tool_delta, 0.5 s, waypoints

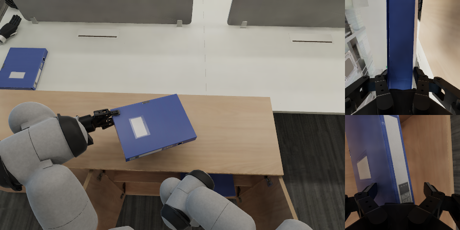R 95 1495 236, 17 66 73, -14 75 -65, 85. L -241 933 482, 95 0 32, 0 100 0, 40. Camera 1504, 0 89 46, 100 0 0

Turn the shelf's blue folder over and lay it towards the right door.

R505510490502501503500 L500500500500500500460
